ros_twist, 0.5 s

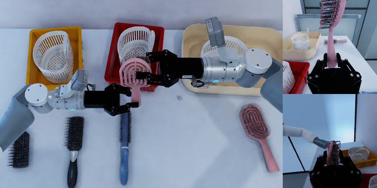R 464 -9 323, -3 100 3, 99 3 -10, 35. L 456 5 162, 1 -100 0, -100 -1 0, 25. Camera 148 -2 852, 43 -1 -90, 1 -100 2

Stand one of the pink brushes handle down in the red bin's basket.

right_twist: {linear: {x: 0.030, y: -0.003, z: 0.067}, angular: {x: -0.06, y: 0.04, z: -0.14}}
right_gripper: {position: 0.000}
left_twist: {linear: {x: -0.003, y: 0.090, z: 0.000}, angular: {x: 0.03, y: -0.03, z: -0.03}}
left_gripper: {position: 0.072}
